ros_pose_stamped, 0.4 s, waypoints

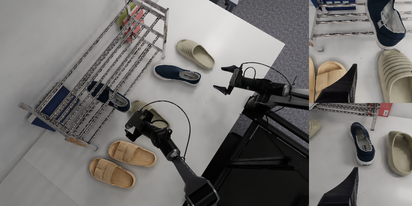R 237 -271 128, 86 11 -50, 18 -98 8, 100. L 451 171 170, 67 -2 -74, -3 -100 1, 99. Camera 266 277 1193, 15 -22 -96, -82 -58 0
right_pose: {position: {x: 0.2367, y: -0.2708, z: 0.1278}, orientation: {x: -0.861, y: -0.097, z: -0.500, w: 0.008}}
right_gripper: {position: 0.0998}
left_pose: {position: {x: 0.4505, y: 0.1707, z: 0.1702}, orientation: {x: 0.933, y: -0.012, z: 0.360, w: 0.008}}
left_gripper: {position: 0.0991}

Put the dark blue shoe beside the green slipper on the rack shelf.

right_pose: {position: {x: 0.3060, y: -0.2521, z: 0.1152}, orientation: {x: -0.865, y: -0.183, z: -0.456, w: 0.095}}
left_pose: {position: {x: 0.3728, y: 0.2488, z: 0.1839}, orientation: {x: 0.918, y: -0.033, z: 0.393, w: 0.031}}
left_gripper: {position: 0.0997}
